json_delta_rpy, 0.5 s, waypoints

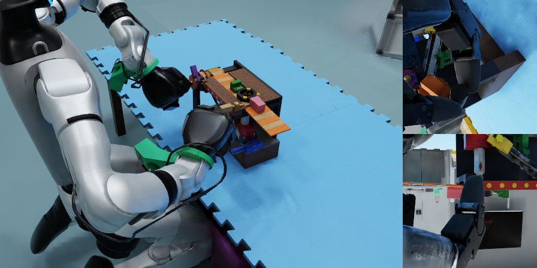R 256 -145 142, 62 35 -70, 40 62 67, 51, tips 3 55 128, 0 115 121, -42 46 51. L 302 87 133, 80 51 -32, 3 49 87, 14, tips -4 -80 126, -5 -101 122, -46 -48 60. Camera -94 -681 655, 41 67 -62, 85 -53 0

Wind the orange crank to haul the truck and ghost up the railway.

{"right": {"position": {"x": 0.1, "y": 0.0, "z": 0.1}, "rotation": {"roll": -0.1, "pitch": 0.0, "yaw": 0.0}, "grip": 0.60, "thumb": {"thumb_x": 0.2, "thumb_y": 0.8, "thumb_z": -0.1}, "index": {"index_x": 0.2, "index_y": -0.7, "index_z": -0.1}, "middle": {"middle_x": 0.0, "middle_y": 0.0, "middle_z": -0.1}}, "left": {"position": {"x": -1.8, "y": -22.4, "z": -14.6}, "rotation": {"roll": -0.4, "pitch": -0.2, "yaw": -0.7}, "grip": 0.00, "thumb": {"thumb_x": -0.2, "thumb_y": 0.9, "thumb_z": 0.3}, "index": {"index_x": -0.2, "index_y": -0.7, "index_z": 0.2}}}
